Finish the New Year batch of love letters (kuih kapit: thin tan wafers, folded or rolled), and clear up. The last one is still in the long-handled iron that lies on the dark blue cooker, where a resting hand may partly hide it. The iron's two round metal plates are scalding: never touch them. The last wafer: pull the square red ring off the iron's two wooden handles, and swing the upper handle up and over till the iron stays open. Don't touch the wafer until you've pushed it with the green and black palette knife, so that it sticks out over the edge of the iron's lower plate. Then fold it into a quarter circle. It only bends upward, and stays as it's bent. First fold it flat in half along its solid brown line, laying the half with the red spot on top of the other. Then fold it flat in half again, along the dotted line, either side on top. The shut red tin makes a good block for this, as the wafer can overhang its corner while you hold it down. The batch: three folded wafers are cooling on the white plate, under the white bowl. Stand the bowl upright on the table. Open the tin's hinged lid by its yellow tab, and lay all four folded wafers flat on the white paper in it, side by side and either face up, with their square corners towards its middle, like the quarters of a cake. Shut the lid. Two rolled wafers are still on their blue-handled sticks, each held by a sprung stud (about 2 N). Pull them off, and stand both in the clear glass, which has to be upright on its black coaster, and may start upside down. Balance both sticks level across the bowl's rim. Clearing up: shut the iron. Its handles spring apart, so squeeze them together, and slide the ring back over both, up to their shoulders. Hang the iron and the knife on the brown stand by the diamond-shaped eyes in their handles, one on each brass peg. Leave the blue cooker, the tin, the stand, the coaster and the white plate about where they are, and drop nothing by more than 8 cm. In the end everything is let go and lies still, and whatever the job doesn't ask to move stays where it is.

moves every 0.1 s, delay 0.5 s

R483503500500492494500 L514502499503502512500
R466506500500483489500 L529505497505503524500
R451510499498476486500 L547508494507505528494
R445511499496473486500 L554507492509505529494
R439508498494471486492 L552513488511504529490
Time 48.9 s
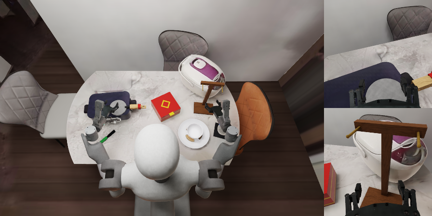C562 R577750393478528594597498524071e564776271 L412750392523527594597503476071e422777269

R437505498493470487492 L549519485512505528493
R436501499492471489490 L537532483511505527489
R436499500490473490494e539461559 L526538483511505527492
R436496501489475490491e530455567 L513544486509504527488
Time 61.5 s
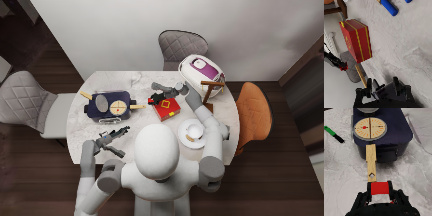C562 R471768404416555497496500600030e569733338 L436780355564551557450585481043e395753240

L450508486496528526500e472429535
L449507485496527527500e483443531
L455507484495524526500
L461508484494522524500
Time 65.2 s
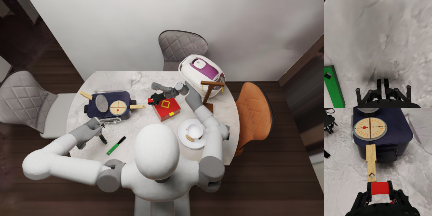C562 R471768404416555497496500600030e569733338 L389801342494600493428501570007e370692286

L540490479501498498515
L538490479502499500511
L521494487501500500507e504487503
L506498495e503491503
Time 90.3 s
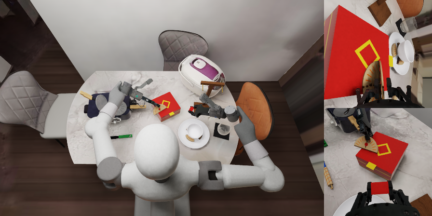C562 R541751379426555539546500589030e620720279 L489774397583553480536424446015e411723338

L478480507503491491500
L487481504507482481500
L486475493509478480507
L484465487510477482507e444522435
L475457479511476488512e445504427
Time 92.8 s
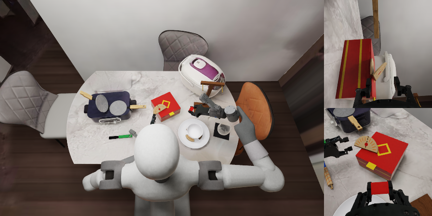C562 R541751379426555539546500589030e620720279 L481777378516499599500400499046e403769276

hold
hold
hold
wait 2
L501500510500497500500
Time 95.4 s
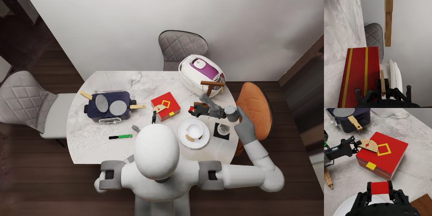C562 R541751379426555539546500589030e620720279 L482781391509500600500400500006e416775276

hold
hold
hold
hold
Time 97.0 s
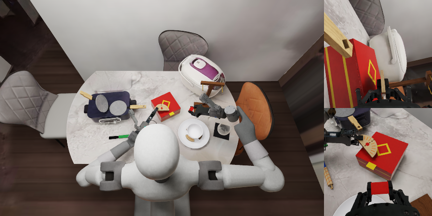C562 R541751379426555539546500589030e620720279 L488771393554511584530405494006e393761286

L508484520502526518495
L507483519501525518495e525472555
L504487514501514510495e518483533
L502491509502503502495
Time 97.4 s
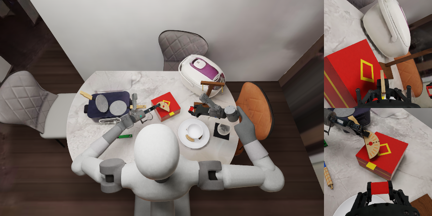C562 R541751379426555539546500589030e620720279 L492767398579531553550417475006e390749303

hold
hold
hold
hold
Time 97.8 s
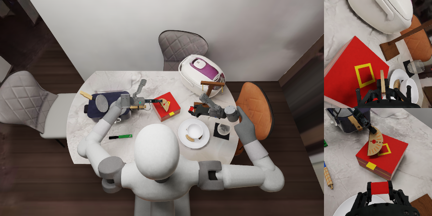C562 R541751379426555539546500589030e620720279 L495763403583547528555428458006e395741319

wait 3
L499506499
L498512499
L498513499502501504495
L498509500505503508495
L500503500509505511495
L502500500511506513495
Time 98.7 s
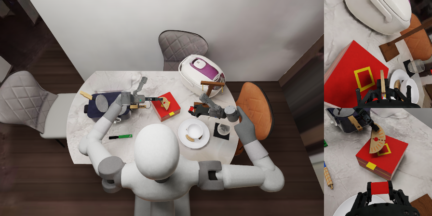C562 R541751379426555539546500589030e620720279 L495762405583548528555429456006e396740321

L503501499512506514495e498483508
L503501498512506514495e497483508
L502502499513506514495
L503503499513506514495
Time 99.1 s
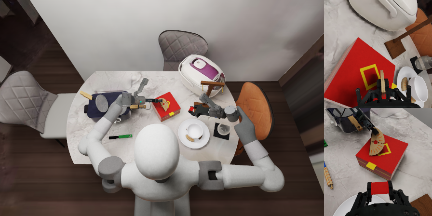C562 R541751379426555539546500589030e620720279 L494766405580552529559436451006e396739321

L504504497513506513495
L505504497513506512495
L504505496513506512495
L504505496514506512495
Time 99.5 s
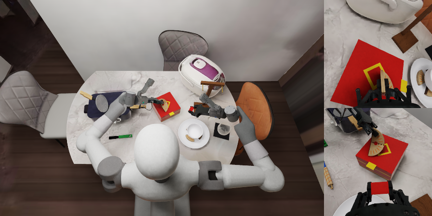C562 R541751379426555539546500589030e620720279 L495768404571562533565459436006e396734324

L505505495514506512495
L505506494514506512495
L505504494515506511495
L505502494515506511495
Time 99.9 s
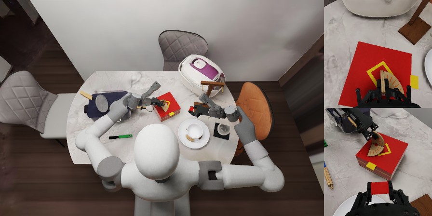C562 R541751379426555539546500589030e620720279 L496770404562567540565485425006e396731325

L504502493514506511495
L504502492514506510495
L504503492515506510495
L503503493516506510495
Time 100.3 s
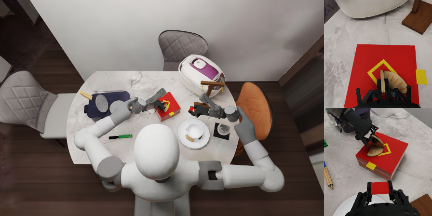C562 R541751379426555539546500589030e620720279 L498772402554567551557516420006e396730326

L503503493515506509495
L502504493515505509495
L502504494516502509495
L503504494515501509495
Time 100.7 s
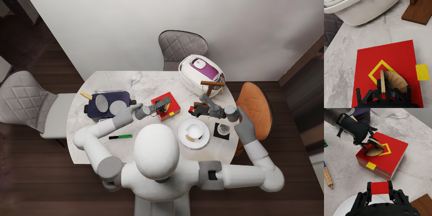C562 R541751379426555539546500589030e620720279 L499773400549563560548538421006e395729326

L504506493512501508495
L503505495510500506495
L502504496505500503514
L502503497501500501512
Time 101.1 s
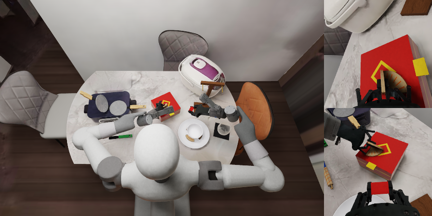C562 R541751379426555539546500589030e620720279 L499773398546553571536562431006e395729326

L496498490499500500510
L492492482
L489489480
L489489480
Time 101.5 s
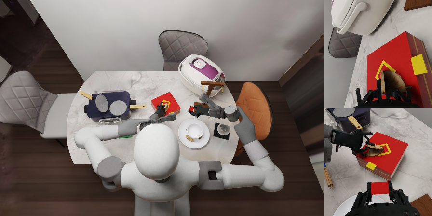C562 R541751379426555539546500589030e620720279 L500774397541544580530577443007e397731326

L493483488495502501500
L498477496489504501500
L505479513487506501492
L509492523484507501492
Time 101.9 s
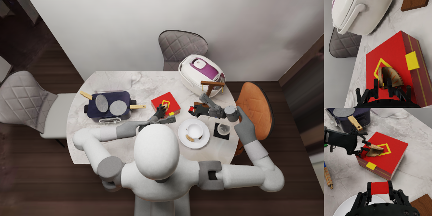C562 R541751379426555539546500589030e620720279 L498772392542544580529576443017e395730325

L510499529483507502486
L510500530484507502491
L505507520491503501500
L500512511
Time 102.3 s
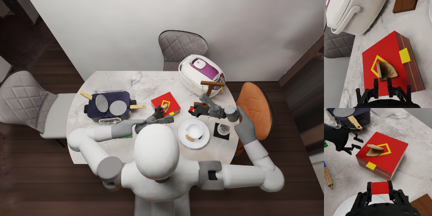C562 R541751379426555539546500589030e620720279 L497768387545554571525569432016e391724324

L499519501
L500520500
L500518500
L500515500e501512498
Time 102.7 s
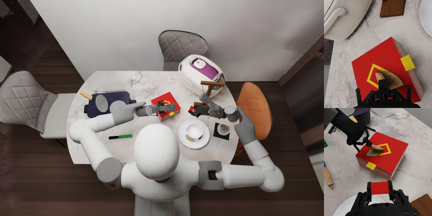C562 R541751379426555539546500589030e620720279 L502768395550570551515551415000e396715331

L499511500e500511498
L500508500
L499504501
L499503501
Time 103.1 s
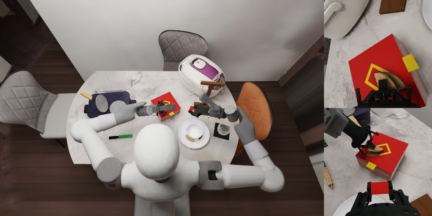C562 R541751379426555539546500589030e620720279 L502774397550570551515550415000e397716331

L499503500
L499503500
L499503500
L499502500
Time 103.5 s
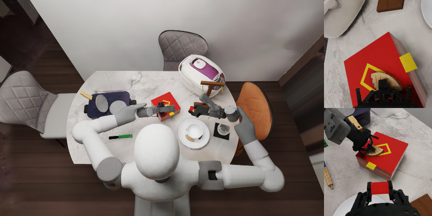C562 R541751379426555539546500589030e620720279 L502778397550570551515550415000e398719331

L499502500
L499502500
L499502500
L499502500
R488504503500497499490 L499487500
R475509507500494498490 L499472500
R458509512500491499490 L486458506508503492514
R449510515500489498490 L472454512515505485505
R443511516499487497490 L452461510518499484505
R443512516499487497490 L447462505519495485500e458509443
R443513516500487497490 L445464497519491485505e464509438
R443514516499487497490 L444464493520488484505
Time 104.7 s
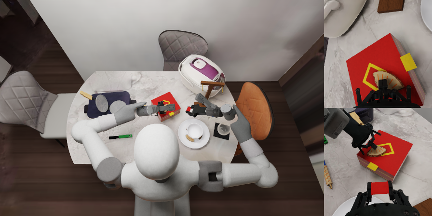C562 R533756382426558533540499592030e615728289 L501769397554566551515552416002e393718327

R443514516499488496490 L446468484520486484505
R444515516499488496490 L445470479519484484500
R447515514499488496490 L448474473518483483506
R450514514499489496490 L449478471517482483505
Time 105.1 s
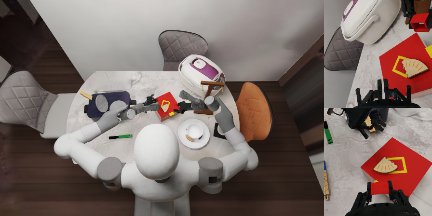C562 R514762388424562521525499597030e604738307 L484754400563540566530566431004e379718310

R460511511500491497490 L451485469514481481506
R469508508500493498490 L451487469513480480500
R485505504499497499490 L451492472512481478505
R494501501e498489506 L450495476511482477500
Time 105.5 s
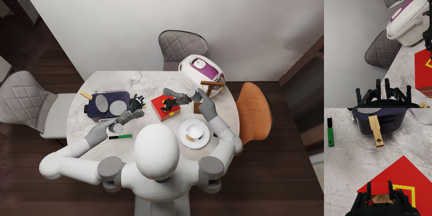C562 R492769394425566507508499600030e587739325 L461739395551502586559571463009e370717289

Re505489504 L445501484509484475505
R503501502 L441503489508486474500e503521485
L438505498506490474500e503521476
L425506502507491469500e502515476
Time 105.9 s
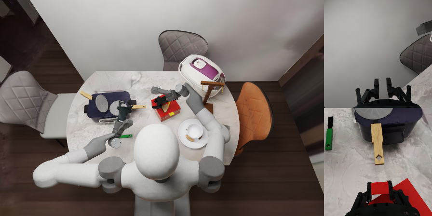C562 R477773399427569498497500600030e573736335 L439730384521470593584555499016e368715280

L416508508507496468500e500500483
Re503492502 L427507512507501474500
Re503491503 L439499513508507479500
R502501502 L443495512510511480500
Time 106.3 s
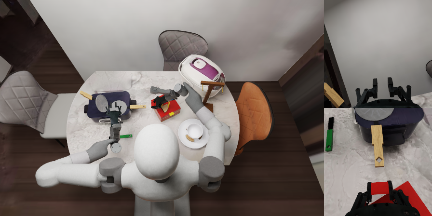C562 R477773399428569497496500600030e573733337 L419729379490457590595523521021e369719279

L455490507510511486500
L462491501509512488500
L471495496507507491500e504511478
L479494494505503495500e503506486
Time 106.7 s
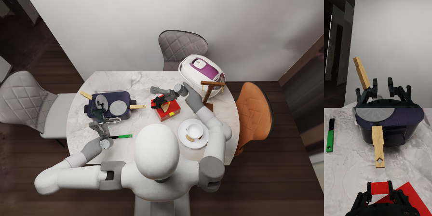C562 R476773399427568497496501600030e574732337 L389732383471460587595479523021e368720273

L489497496
L498499499
hold
hold
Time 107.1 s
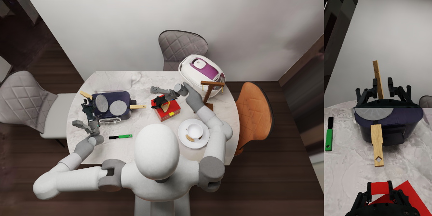C562 R477773399428569497497500600030e574731337 L375730387476456587591459504021e368720268

hold
hold
hold
hold
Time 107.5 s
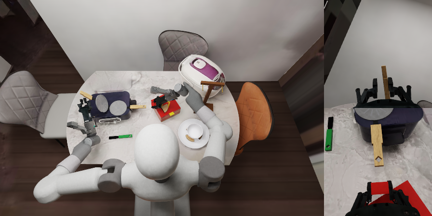C562 R477773399428569497497500600030e574731337 L372730386475455586591458504021e369721266

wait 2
L499494508
L499489516
L495487520e508530497
L493488520e510534497
L491490513
Re503492502 L495491510
Re503491502 L504493506500499504500
R503501501 L511493503500500507500e504509499
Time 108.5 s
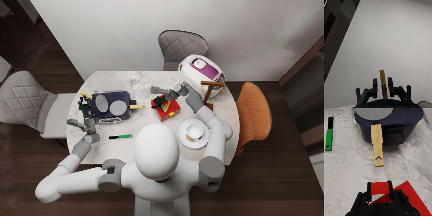C562 R477773399428569497497500600030e574731337 L373727390476456587591458504021e370724266

L521491502500501511500e504509498
L526490501499500514500
L537490502498500518500
L546490504498500522500
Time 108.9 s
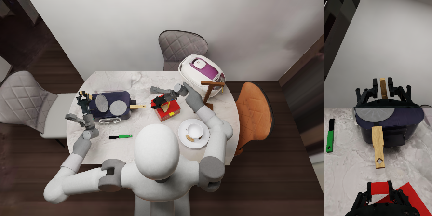C562 R476773399427568497496501600030e574730337 L371724396476455586591459504021e372732266

L554494504498500525500e504510504
L558497504498501527500e505514503
Re501493502 L558504504499500527500
Re502493502 L558509504499500528500
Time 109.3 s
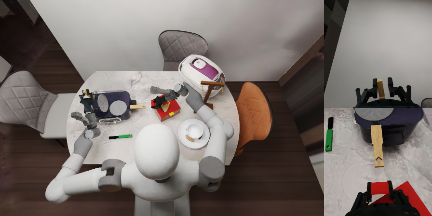C562 R477773399428569497496500600030e575729338 L380720396484452586597477505021e373734266

R501499502 L557517504498500527500
L556521504498500527500
L553529504498501528500
L550533504498501528500
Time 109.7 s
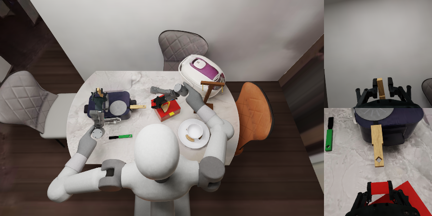C562 R476773398427568497497501600030e575728338 L406718397507451587597522505021e374736268

L544540504497500527500e509517507
L541544504497500528500e510517507
L534546504495495526500
L530547504494491525500
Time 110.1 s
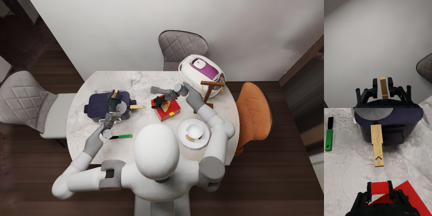C562 R477773399428569497497501600030e575727338 L430727398526460588580560504021e376741271

L527543501493489522500
Re502494501 L522540501493486520500
Re502494501 L518535500495486517500
R503501502 L515533500496488514500
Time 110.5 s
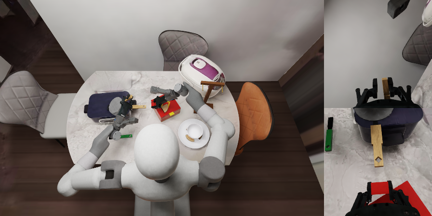C562 R477773399428569497497500600030e575727338 L446745399537477590548588503021e380747274

R502501501 L510526501497491511500
L507520501498493508500
L502510488499496504500
L499505474
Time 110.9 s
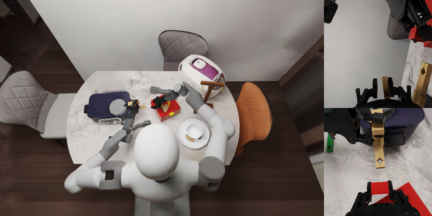C562 R476773398427569497496501600030e575726338 L454761400525494597520598501021e385754277

L490506476499496502510
L482510484499493504510
L478511493499490504522e505505489
L475513498499488504517e510509491
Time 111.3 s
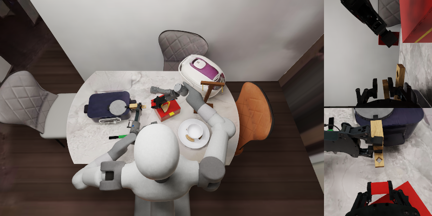C562 R476773399428569497496501600030e576725338 L457770399513499599505600500021e390759280

L482510510499492503511
L490507519499496502500
Re501495501 L495500522
Re501494501 L498499520
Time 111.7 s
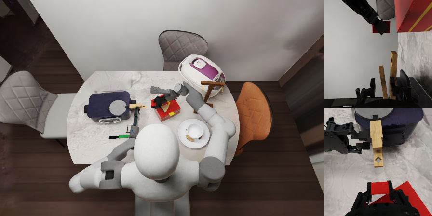C562 R477773399428569497496500600030e576725338 L451772392505499600501600501033e389759276

R496502501 L499500512500500500484e507506503
R491505501 L499501505500500500484e506505497
R487508500501499500490 L498505500499499499471
R488510500 L499506500499499499479
